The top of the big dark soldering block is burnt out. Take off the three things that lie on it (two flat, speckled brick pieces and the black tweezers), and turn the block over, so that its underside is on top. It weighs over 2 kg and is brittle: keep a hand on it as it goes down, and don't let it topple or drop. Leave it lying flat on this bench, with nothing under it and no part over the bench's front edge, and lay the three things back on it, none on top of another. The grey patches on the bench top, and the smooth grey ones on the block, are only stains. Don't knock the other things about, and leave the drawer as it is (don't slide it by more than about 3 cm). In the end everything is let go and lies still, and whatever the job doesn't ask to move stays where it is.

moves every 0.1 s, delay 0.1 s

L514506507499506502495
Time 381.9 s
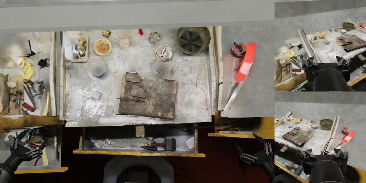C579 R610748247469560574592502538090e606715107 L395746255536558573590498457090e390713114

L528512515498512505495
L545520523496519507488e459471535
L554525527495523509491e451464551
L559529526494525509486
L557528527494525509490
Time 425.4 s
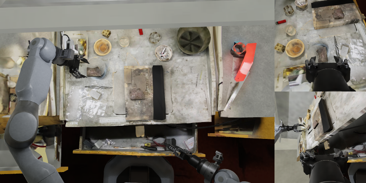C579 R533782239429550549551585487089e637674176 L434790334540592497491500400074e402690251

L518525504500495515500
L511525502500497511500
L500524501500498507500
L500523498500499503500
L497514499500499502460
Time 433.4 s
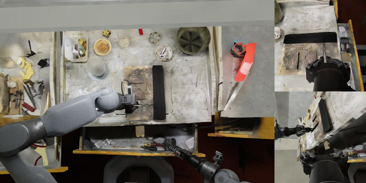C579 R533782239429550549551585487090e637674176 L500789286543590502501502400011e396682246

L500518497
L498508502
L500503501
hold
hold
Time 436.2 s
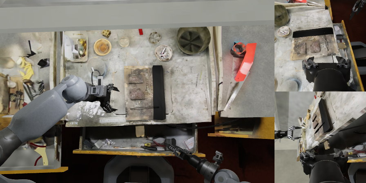C579 R533782239429550549551585487090e637674176 L477774291550587496493500400089e385669232

hold
hold
hold
hold
hold
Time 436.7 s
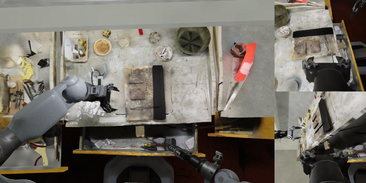C579 R533782239429550549551585487090e637674176 L476774291550587496493500400089e385669232

hold
hold
hold
hold
hold
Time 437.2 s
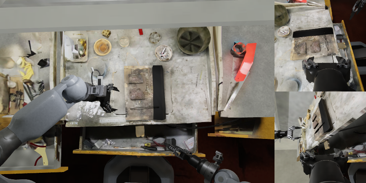C579 R533782239429550549551585487090e637674176 L476774291550587496493500400089e385669232

done
